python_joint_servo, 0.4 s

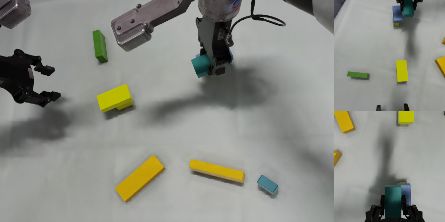R joints 89 25 -112 -69 29 12 63, 462 -78 90, -10 24 -97, 91 41 0, 29. L joints -104 60 126 -105 -64 36 -27, 410 195 119, 17 -38 -91, -91 -41 0, 45. Camera 154 -199 710, 32 27 -91, 10 -96 -25
right.servo_j([1.548, 0.441, -1.951, -1.213, 0.512, 0.204, 1.099])
right.gripper.move(0.029)
left.servo_j([-1.809, 1.044, 2.193, -1.828, -1.118, 0.629, -0.463])
left.gripper.move(0.045)

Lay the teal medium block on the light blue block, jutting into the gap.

right.servo_j([1.548, 0.429, -1.948, -1.188, 0.515, 0.196, 1.109])
right.gripper.move(0.018)
left.gripper.move(0.047)
